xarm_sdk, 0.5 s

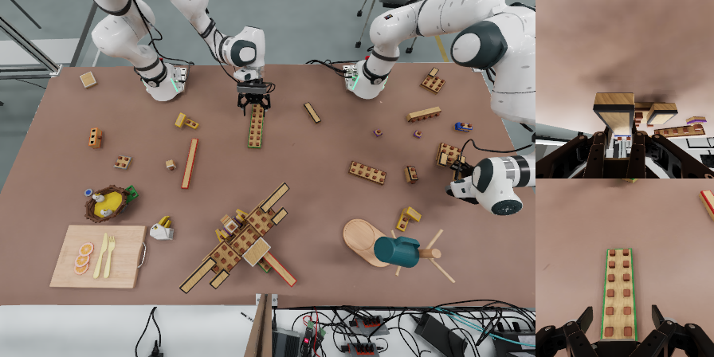R 188 -51 56, 53 -4 -85, -8 -100 0, 90. L 439 864 49, -70 33 -63, -42 -91 -1, 32. Camera 827 28 939, -34 -2 -94, 0 100 -2
right.set_servo_cartesian([188.0, -51.1, 56.5, 180.0, -31.9, -4.6])
right.set_gripper_position(850)
left.set_servo_cartesian([439.4, 863.7, 48.5, -179.0, 50.9, -23.8])
left.set_gripper_position(301)

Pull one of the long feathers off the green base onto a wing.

right.set_servo_cartesian([187.9, -50.9, 56.4, 179.9, -31.9, -4.6])
left.set_servo_cartesian([440.7, 864.9, 42.6, -178.9, 51.1, -23.6])
left.set_gripper_position(0)
